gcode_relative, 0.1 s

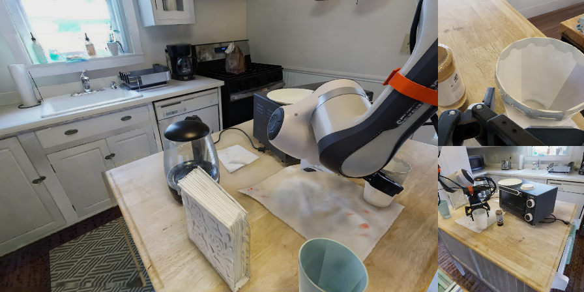R 385 -90 71, -47 -72 -52, -84 54 1, 88. Camera 297 484 422, 70 -53 -48, -62 -78 -6

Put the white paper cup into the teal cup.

G4 P0
